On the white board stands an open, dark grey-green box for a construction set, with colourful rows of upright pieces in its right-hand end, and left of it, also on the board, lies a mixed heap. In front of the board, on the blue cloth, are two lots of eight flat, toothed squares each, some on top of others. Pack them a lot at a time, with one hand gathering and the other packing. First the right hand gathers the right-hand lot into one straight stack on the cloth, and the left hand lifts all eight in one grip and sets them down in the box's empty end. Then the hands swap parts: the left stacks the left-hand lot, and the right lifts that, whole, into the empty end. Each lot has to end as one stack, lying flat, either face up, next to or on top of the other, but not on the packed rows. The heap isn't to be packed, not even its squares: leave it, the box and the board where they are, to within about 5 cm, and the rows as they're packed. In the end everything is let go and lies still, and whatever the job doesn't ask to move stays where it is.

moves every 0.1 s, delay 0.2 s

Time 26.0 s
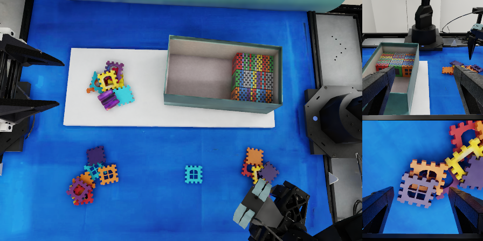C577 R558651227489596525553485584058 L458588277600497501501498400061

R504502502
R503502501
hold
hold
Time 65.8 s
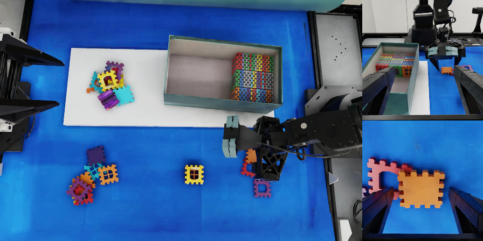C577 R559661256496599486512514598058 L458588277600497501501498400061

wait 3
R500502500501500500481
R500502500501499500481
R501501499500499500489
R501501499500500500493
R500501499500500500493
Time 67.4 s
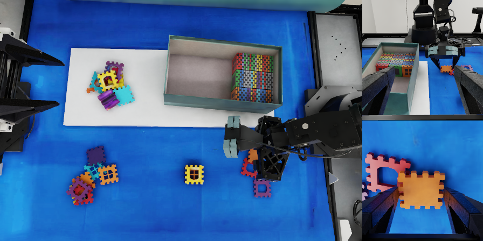C577 R561659256498599487512513598047 L458588277600497501501498400061

R493486500499500503490
R492492499499501503490
R493493500
R493493500499500503504
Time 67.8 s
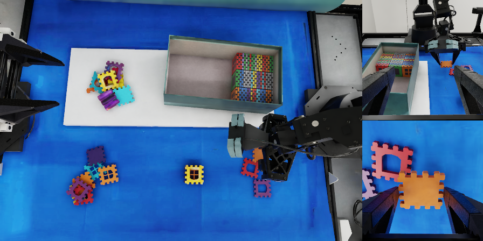C577 R562656256499599487511513599047 L458588277600497501501498400061

R492493500
R494495500500501502490
R496497500
R498499500
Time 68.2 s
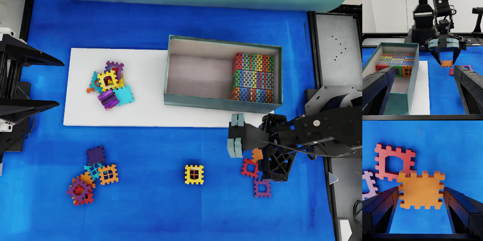C577 R560654256497599487511514598047 L458588277600497501501498400061

R499500500500500500504
hold
R500500500500500500490
hold
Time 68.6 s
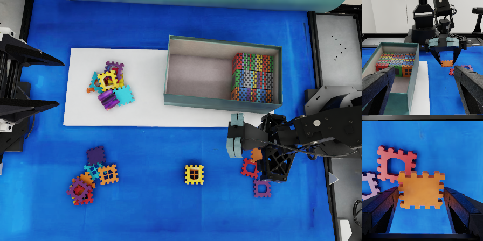C577 R560654256496599487511514598047 L458588277600497501501498400061

hold
R492493498501499499504
R484486496503499499500
R467484490506497498490
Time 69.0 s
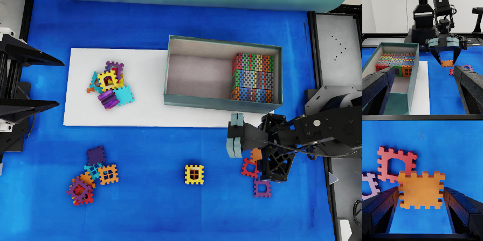C577 R559653256496599487511514598047 L458588277600497501501498400061

R453486485508496497490
R442492479508494496490
R435497478507493497504
R434501478505493498500
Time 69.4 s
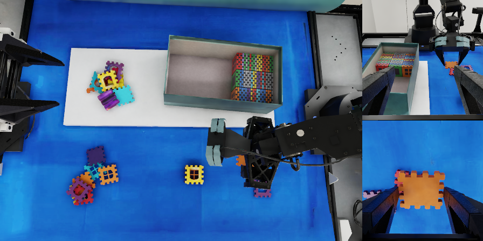C577 R546648253498600493509507599047 L458588277600497501501498400061

R435503478504493499490
R451511481502494499490
R467518486501496500490
R485517491501497500504
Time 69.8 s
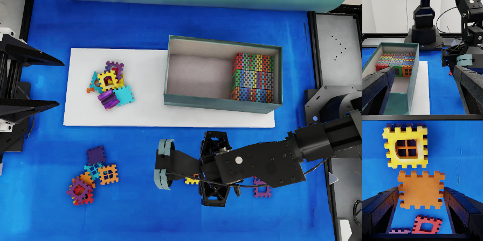C577 R524648246501600499503501600047 L458588277600497501501498400061

R493513494
R499506494500498501490
R500502495
R501499495
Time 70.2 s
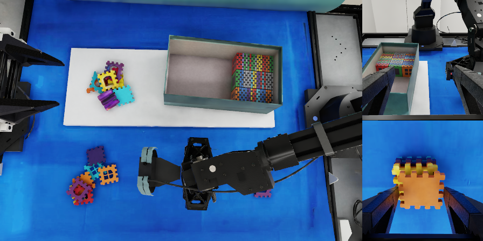C577 R518654244501600500501500600047 L458588277600497501501498400061

R501499495500498500504
R501499495
R501499496500499500490
R501499497
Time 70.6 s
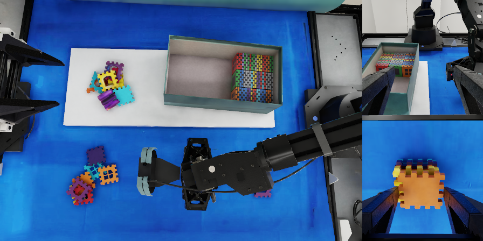C577 R517654244501600500501500600047 L458588277600497501501498400061

R500499498
R500499499500500500504
hold
R500499499500500500490
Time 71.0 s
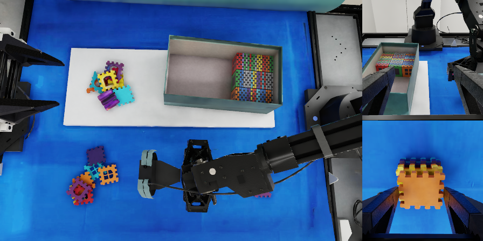C577 R518654243501600500500500600047 L458588277600497501501498400061

hold
hold
R499499500500500501504
R500499500500500500514
